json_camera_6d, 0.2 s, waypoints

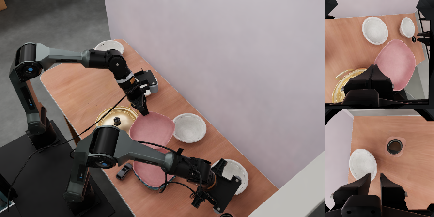R 167 255 1056, 32 38 87, -57 81 -15, 25. L -64 9 1165, 38 73 57, 26 51 -82, 2. Camera 1086, 0 -61 -79
{"right": {"position": [0.167, 0.255, 1.056], "rotation": [0.756, 0.448, -0.477, -0.571, 0.808, -0.146], "gripper": 0.025}, "left": {"position": [-0.064, 0.009, 1.165], "rotation": [0.888, -0.460, -0.006, 0.259, 0.512, -0.819], "gripper": 0.002}}

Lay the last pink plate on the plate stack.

{"right": {"position": [0.173, 0.256, 1.061], "rotation": [0.751, 0.447, -0.486, -0.573, 0.807, -0.143], "gripper": 0.025}, "left": {"position": [-0.046, 0.050, 1.161], "rotation": [0.929, -0.360, -0.089, 0.130, 0.541, -0.831], "gripper": 0.000}}
